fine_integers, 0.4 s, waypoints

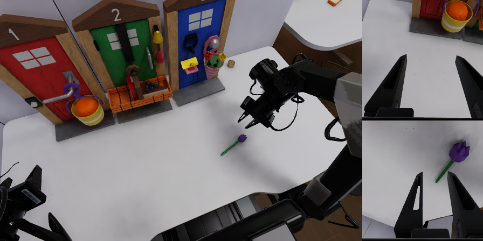R 295 -235 83, 7 32 -95, -81 -53 -24, 25. L 268 340 266, 86 3 -51, 9 -99 11, 58. Camera 66 70 677, 46 -16 -88, -34 -94 0
29537,-23479,8260,-24977,13095,1192,2527,26827,34049,26640,26782,2094,15360,5821

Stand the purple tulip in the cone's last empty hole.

26784,-23192,6048,-22993,16887,4640,2580,26809,34047,26643,26789,2093,15367,5866
